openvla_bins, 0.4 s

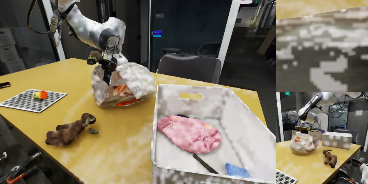R -181 -22 752, -27 84 47, -13 -52 85, 82. Camera 409, -2 -88 -47

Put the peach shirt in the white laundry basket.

128 136 132 127 131 122 254
